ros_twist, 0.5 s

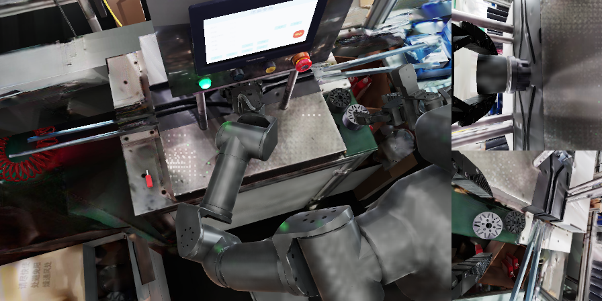R 350 -220 459, 60 9 -79, 13 -99 -1, 105. L 581 118 497, 85 -18 -50, 21 98 0, 74. Camera 28 394 1423, 35 -15 -93, -40 -92 0

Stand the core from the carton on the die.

right_twist: {linear: {x: 0.000, y: 0.000, z: 0.000}, angular: {x: 0.00, y: 0.00, z: 0.00}}
right_gripper: {position: 0.105}
left_twist: {linear: {x: -0.001, y: 0.000, z: -0.021}, angular: {x: 0.00, y: 0.01, z: -0.01}}
left_gripper: {position: 0.060}
